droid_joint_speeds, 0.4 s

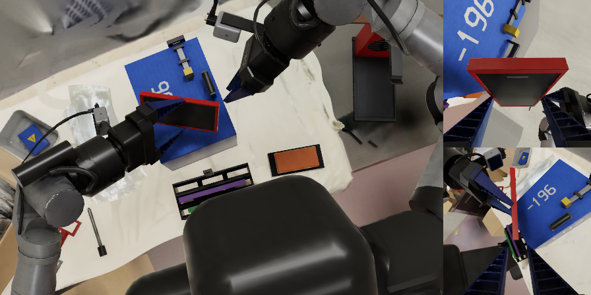R joints -64 -62 37 -99 -115 82 -95, 348 -75 303, -12 67 -73, 76 -41 -51, 31. L joints -10 37 -8 -125 80 59 19, 348 24 248, 36 -84 -40, 48 -20 85, 74. Camera 125 9 1110, 16 -5 -99, -30 -95 0

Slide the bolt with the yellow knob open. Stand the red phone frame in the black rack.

[-0.01, 0.01, 0.00, 0.03, -0.02, 0.03, -0.03, 0.70, -0.01, -0.03, -0.02, 0.04, 0.01, -0.01, 0.07, 0.68]
